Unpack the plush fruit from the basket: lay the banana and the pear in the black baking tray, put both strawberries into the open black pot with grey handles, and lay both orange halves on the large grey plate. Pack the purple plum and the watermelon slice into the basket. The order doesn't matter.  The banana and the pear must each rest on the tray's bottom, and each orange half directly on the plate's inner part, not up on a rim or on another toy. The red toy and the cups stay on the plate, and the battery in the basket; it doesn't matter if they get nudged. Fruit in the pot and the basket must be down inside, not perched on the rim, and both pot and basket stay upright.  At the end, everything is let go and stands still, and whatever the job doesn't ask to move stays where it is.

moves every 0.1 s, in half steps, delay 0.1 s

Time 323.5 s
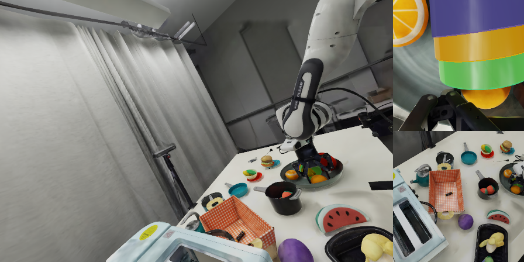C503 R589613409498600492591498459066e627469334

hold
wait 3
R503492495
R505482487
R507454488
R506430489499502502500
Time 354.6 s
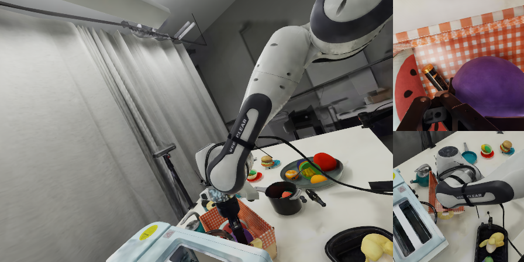C503 R491610372493599490503490400076e587488329

R494498506
R498500504
hold
hold
hold
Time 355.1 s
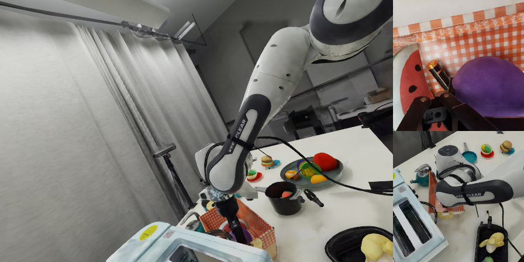C503 R490610373493599491505491401076e587489329

hold
hold
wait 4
R502498496500500500514
R502498496500500500513
R502498496500500500513
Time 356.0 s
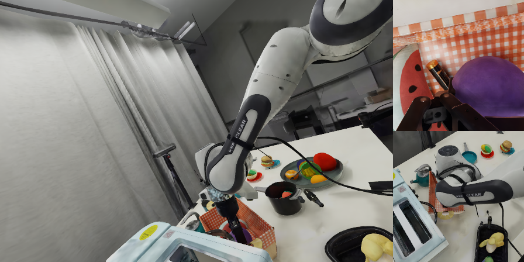C503 R490610373493599491505491401082e587489329

R501498498500500500506
hold
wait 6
R509490496
R515482492
R523454492
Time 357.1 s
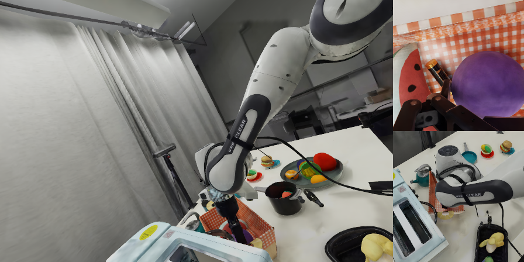C503 R490610373493599490505491401088e587488329

R528426495
R528396499
R527374505
R517374507
R507384508
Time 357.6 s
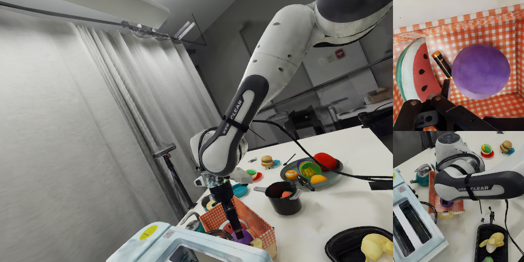C503 R492592374493599491505492400088e591480325

R502418505
R495446504
R495476504
R495494504
R498502504
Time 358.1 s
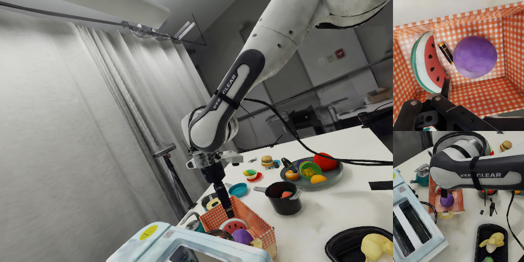C503 R492580374493599492505492400088e594475322

R498504504
R496504503
R496504503
R495504504
R495504504
R495504504
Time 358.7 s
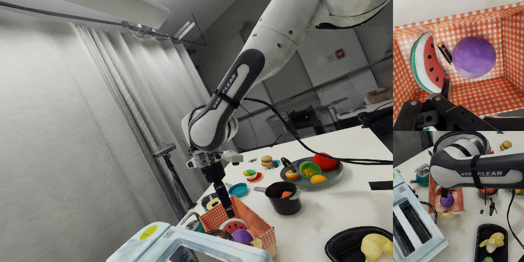C503 R492580374493599491505491401088e594475323

R496504503
R496502503
hold
hold
hold
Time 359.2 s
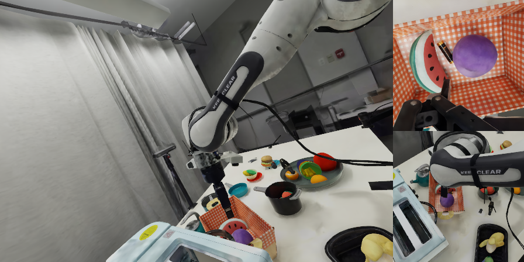C503 R491581375492599490505490401088e594476324

hold
hold
hold
hold
hold
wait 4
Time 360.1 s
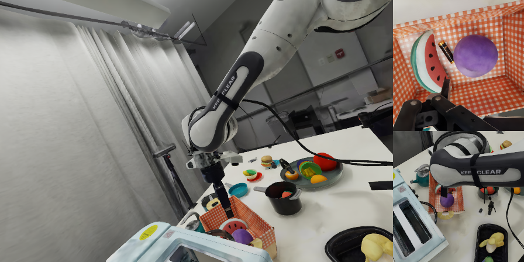C503 R491581375493599490505491401088e594476324

hold
hold
hold
hold
hold
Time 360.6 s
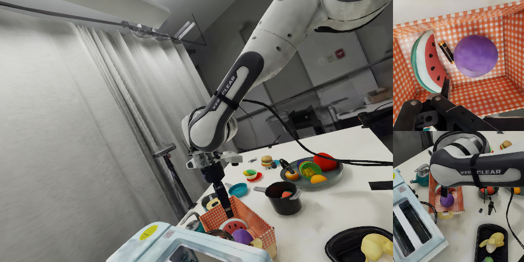C503 R491581375493599490505491401088e594476324

done
